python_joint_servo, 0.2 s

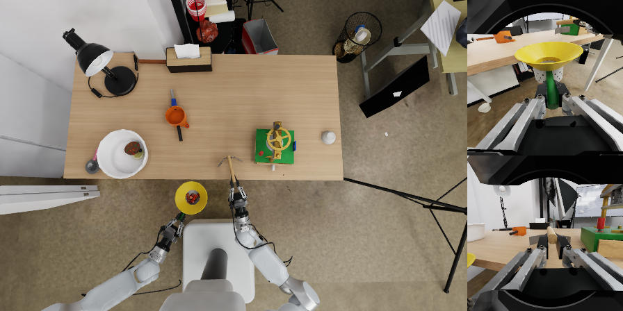R joints -66 57 -11 106 15 23 33, 511 -109 68, 96 20 19, 20 -98 -1, 16. L joints 72 -17 27 -124 -37 -19 -31, 345 132 -16, 83 -46 -31, -49 -87 0, 16. Camera 474 -110 1127, 13 0 -99, -2 -100 0
right.servo_j([-1.152, 0.990, -0.191, 1.842, 0.261, 0.405, 0.569])
right.gripper.move(0.016)
left.servo_j([1.250, -0.302, 0.472, -2.170, -0.645, -0.339, -0.535])
left.gripper.move(0.016)

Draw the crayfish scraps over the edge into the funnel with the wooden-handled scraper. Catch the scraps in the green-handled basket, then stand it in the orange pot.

right.servo_j([-1.141, 0.983, -0.179, 1.811, 0.277, 0.431, 0.555])
right.gripper.move(0.000)
left.servo_j([1.282, -0.290, 0.437, -2.257, -0.645, -0.291, -0.603])
left.gripper.move(0.000)
